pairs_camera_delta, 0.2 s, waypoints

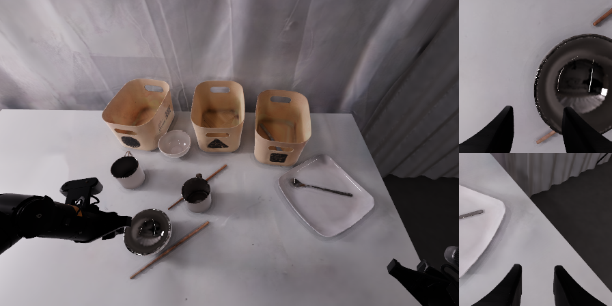R 362 213 381, 47 -10 87, 80 46 -38, 25. L -278 179 510, 11 42 90, 99 -13 -6, 36. Camera 638, 0 -61 -80

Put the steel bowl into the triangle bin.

R: position x=+0 y=+0 z=+0 rotation rx=+0.0 ry=+0.1 rz=-0.2 grip=+1 | L: position x=+3 y=+5 z=+19 grip=-1
